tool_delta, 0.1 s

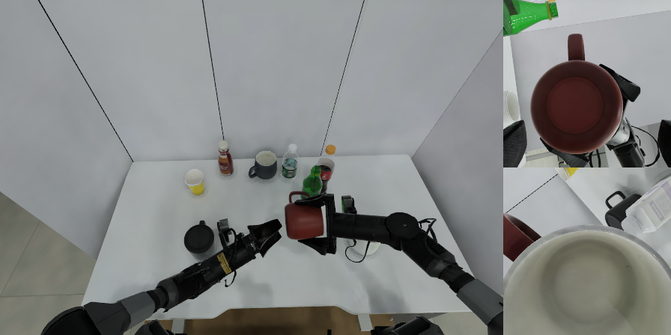R 116 595 304, -88 36 30, 9 76 -64, 93. L 46 594 277, 87 -15 48, -7 -98 -19, 99. Camera 844, -2 78 63, 100 2 0

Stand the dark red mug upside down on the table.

R495495496502499500487 L498498505499499498501
